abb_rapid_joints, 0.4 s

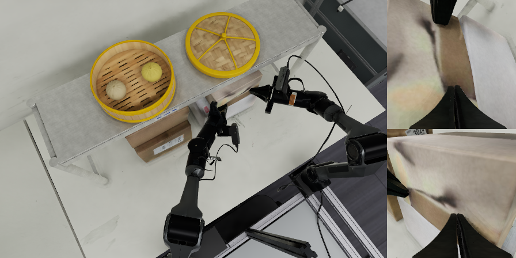R joints -20 85 -39 -79 -57 47, 373 -231 209, 74 62 -25, 65 -76 4, 0. L joints -42 108 -75 73 -17 1, 376 -108 196, 48 -78 -39, -53 9 -84, 0. Camera 114 180 1099, 26 -16 -95, -52 -86 0
T_ROB_R: MoveAbsJ [-19.8,85.3,-39.5,-79.3,-57.0,46.9], vmax, fine, tool0;
T_ROB_R: g_MoveTo 0.0;
T_ROB_L: MoveAbsJ [-42.4,107.8,-75.1,73.4,-16.8,1.1], vmax, fine, tool0;
T_ROB_L: g_MoveTo 0.0;

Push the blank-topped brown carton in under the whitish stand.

T_ROB_R: MoveAbsJ [-19.8,85.5,-40.2,-78.5,-56.3,47.0], vmax, fine, tool0;
T_ROB_L: MoveAbsJ [-42.0,107.5,-76.4,74.3,-16.1,0.3], vmax, fine, tool0;
